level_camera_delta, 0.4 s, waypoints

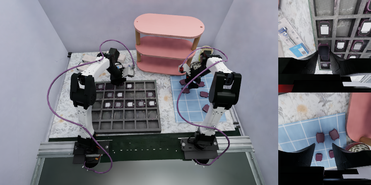R 296 857 576, -50 86 11, 17 -3 99, 63. L -161 859 596, 35 93 4, -1 4 -100, 41. Camera 938, -3 86 51, 100 3 0

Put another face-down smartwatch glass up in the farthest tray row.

R497520489493496499501 L501508498495498502488
